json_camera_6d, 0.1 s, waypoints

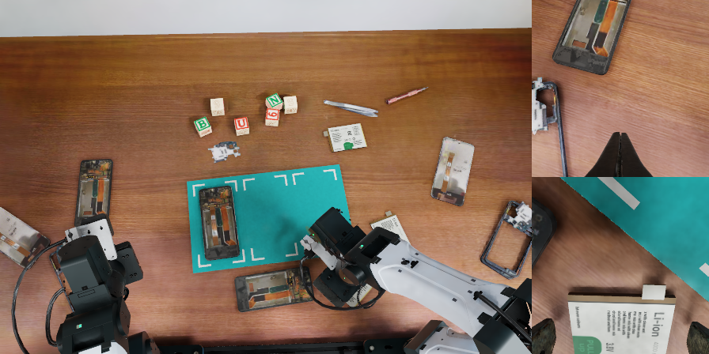R 152 198 877, -3 34 94, 70 -67 26, 79. L -288 136 818, -25 -30 92, 94 -32 15, 0. Camera 907, 1 -35 -94
{"right": {"position": [0.152, 0.198, 0.877], "rotation": [-0.715, -0.666, 0.213, 0.698, -0.666, 0.263], "gripper": 0.079}, "left": {"position": [-0.288, 0.136, 0.818], "rotation": [-0.247, -0.899, -0.361, 0.937, -0.317, 0.146], "gripper": 0.000}}

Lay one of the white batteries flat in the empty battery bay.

{"right": {"position": [0.152, 0.200, 0.880], "rotation": [-0.716, -0.658, 0.234, 0.698, -0.666, 0.263], "gripper": 0.080}, "left": {"position": [-0.288, 0.137, 0.818], "rotation": [-0.245, -0.900, -0.359, 0.937, -0.316, 0.151], "gripper": 0.000}}
